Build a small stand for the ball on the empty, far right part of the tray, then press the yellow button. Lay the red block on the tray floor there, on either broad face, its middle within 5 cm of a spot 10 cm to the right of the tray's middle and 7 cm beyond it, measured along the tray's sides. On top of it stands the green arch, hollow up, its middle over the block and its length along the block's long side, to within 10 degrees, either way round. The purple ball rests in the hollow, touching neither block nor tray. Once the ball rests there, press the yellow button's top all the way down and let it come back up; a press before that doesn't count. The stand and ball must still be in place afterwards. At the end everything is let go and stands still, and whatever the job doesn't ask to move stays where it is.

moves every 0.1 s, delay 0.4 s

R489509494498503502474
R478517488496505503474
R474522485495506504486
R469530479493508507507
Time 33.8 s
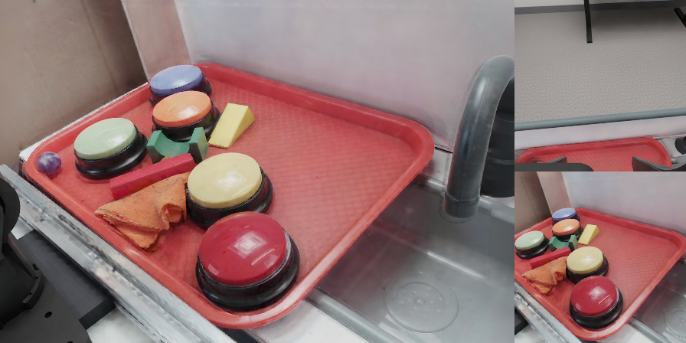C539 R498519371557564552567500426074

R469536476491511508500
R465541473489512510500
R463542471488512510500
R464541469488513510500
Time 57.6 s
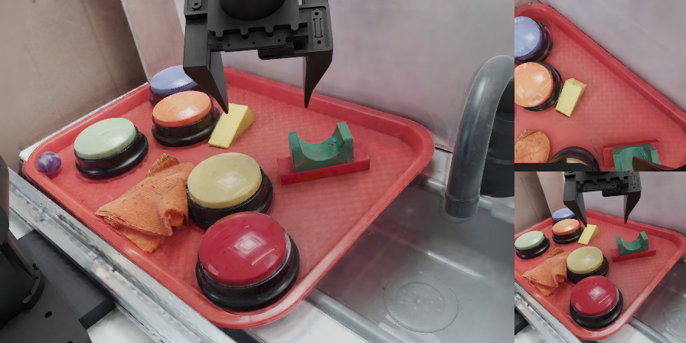C539 R491559349498590543600506493074

R460503501489525502500
R461503501490525502500
R460503500490525502500
R458503498489526503500
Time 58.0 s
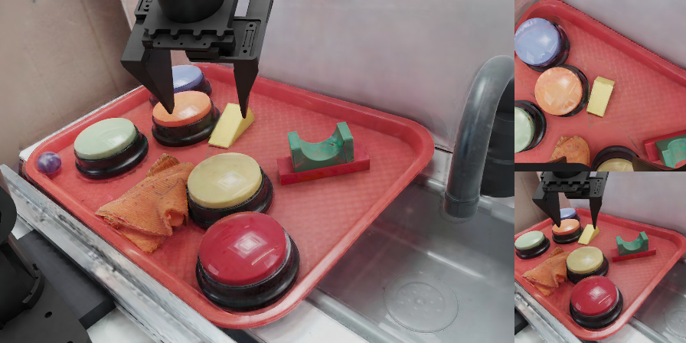C539 R477559351499594535597509477074

R458504497489525503500
R457504497489526503500
R456504496489527503500
R458504496489526502500
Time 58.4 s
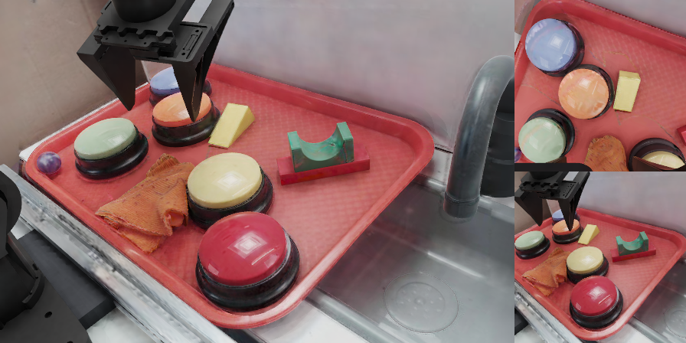C539 R464559355502596527591509461074

R458504497489526502500
R461504497489526502500
R464504498489524501500
R475503498492520500500
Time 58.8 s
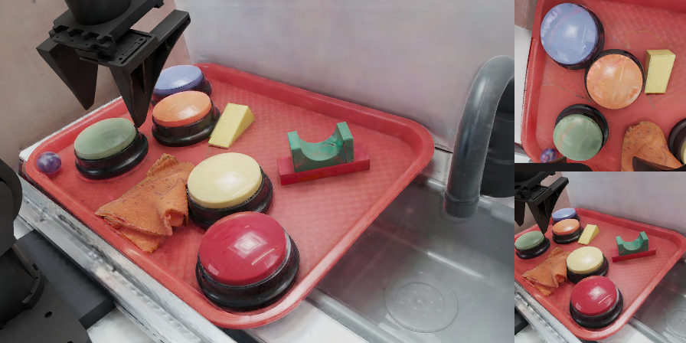C539 R450560358501598518583509445074

R481501500494518499500
R485499502496516499500
R486499503496514498500
R487499502497511499500
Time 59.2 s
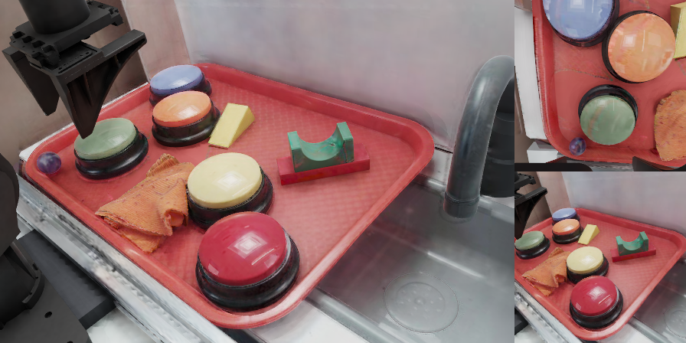C539 R437561358499600507572506431074

R490499502498510498500
R492498501498509498500
R492498501498507498500
R493498502498507499500
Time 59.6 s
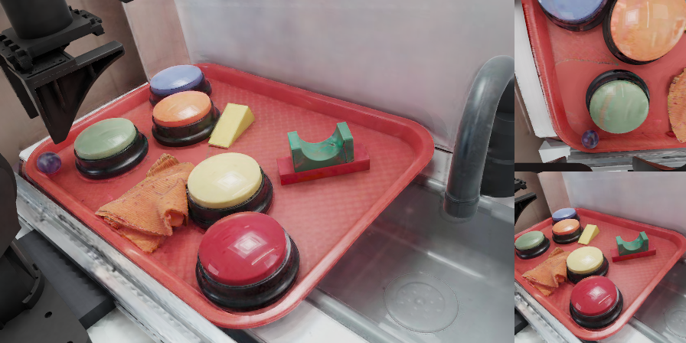C539 R431562359498600502564503423074

R493499501498507499500
R495499501499505498500
R497499500499504498500
R500499500500503498500
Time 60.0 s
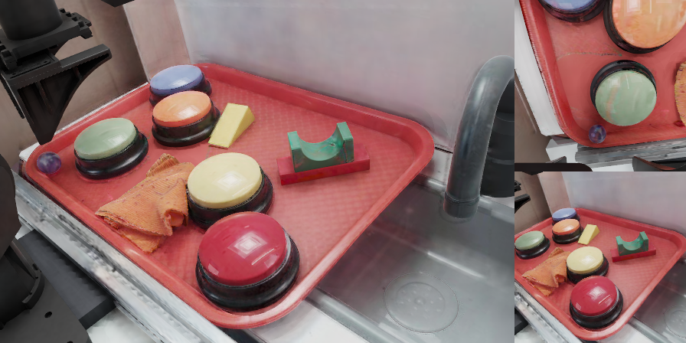C539 R428561359498600500559501419074

R501499500500503498500
hold
R502499500
R501499500
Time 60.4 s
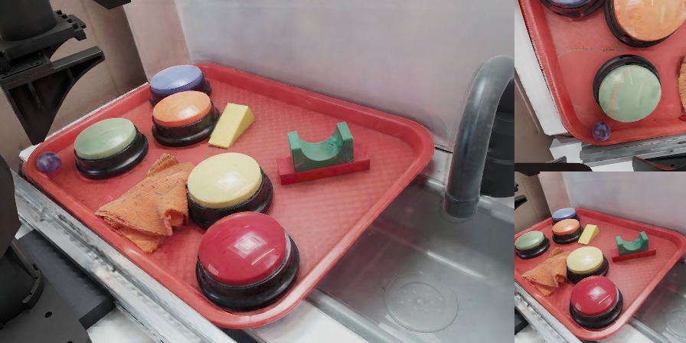C539 R426562360498600499556500417074

hold
hold
hold
hold
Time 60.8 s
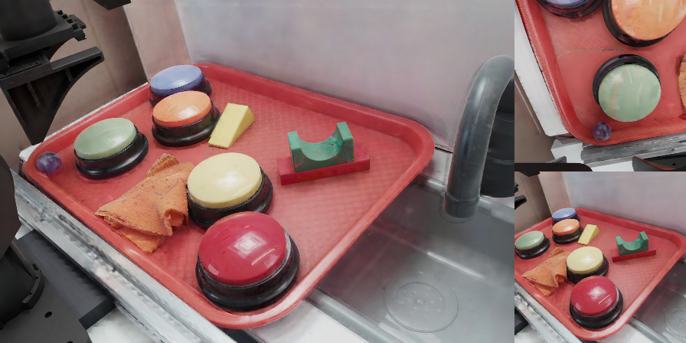C539 R426562360498600499555500416074

hold
R501508499501499500493
R501517498500499500493
R501517496500499500487
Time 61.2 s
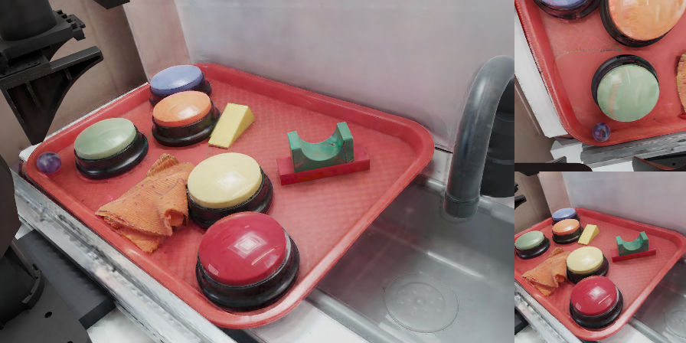C539 R426562360499600499554499416074

R501522495499499500487
R501522497499499500487
R501522498500499500492
R500521498499500500487
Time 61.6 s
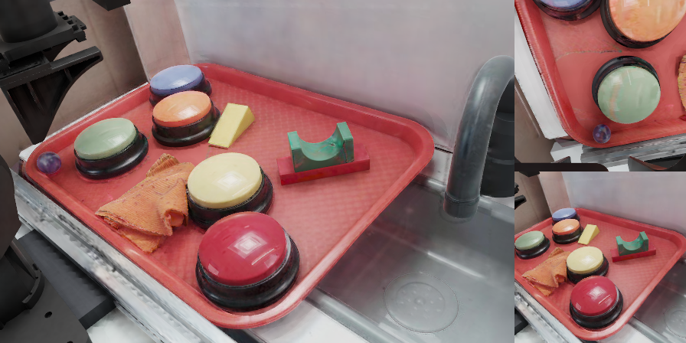C539 R426563360500600499554500416063

R500519498
R500518498
R500516497
R500516496
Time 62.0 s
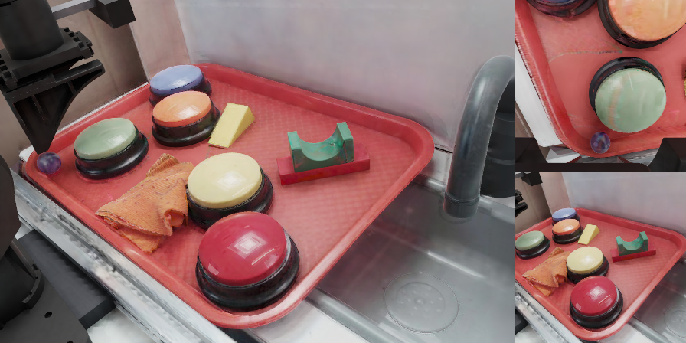C539 R426567360500600500554500416038

R500517496
R500516495
R500513495
R500510495
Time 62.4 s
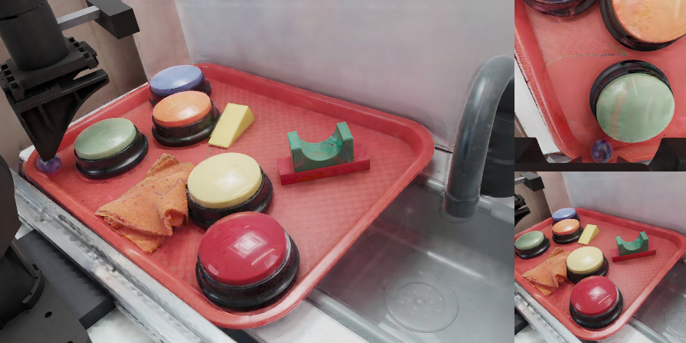C539 R426570360500600500554500416039

R500509495
R500509494
R500509493
R500507494
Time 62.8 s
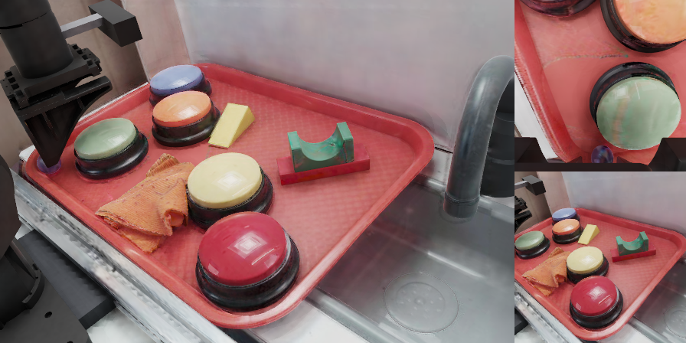C539 R426572360500600501554500416039

R500504496
hold
hold
hold
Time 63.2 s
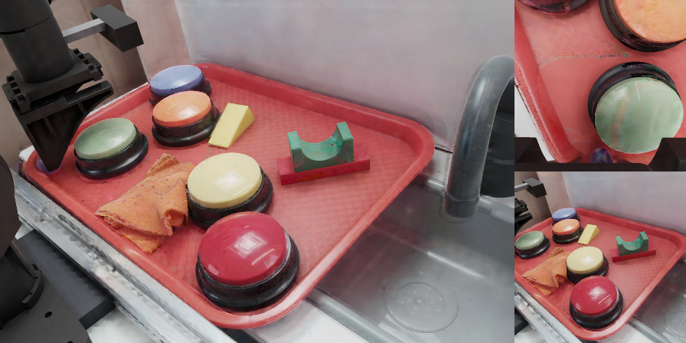C539 R426574360500600499554499416039

hold
R500499500500499501493
R500500500500499501493
R500500500500499501487
